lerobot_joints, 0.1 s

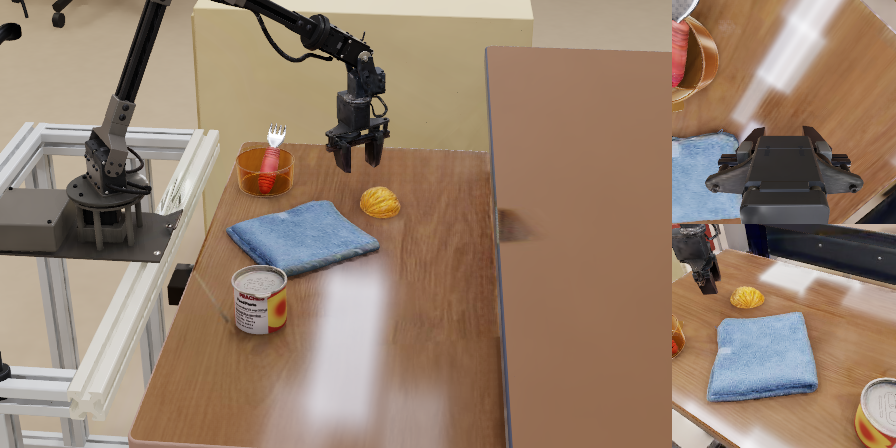R joints 31 24 8 3 57 -92, 308 192 47, 1 2 -100, 84 54 2, 37. Camera 362 -1241 748, -5 87 -49, 100 6 0
{"j1.pos": 31.3, "j2.pos": 24.1, "j3.pos": 7.8, "j4.pos": 2.6, "j5.pos": 56.5, "j6.pos": -92.4, "grip.pos": 72}

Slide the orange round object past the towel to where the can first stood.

{"j1.pos": 30.7, "j2.pos": 27.0, "j3.pos": 9.1, "j4.pos": 2.4, "j5.pos": 52.5, "j6.pos": -93.3, "grip.pos": 70}
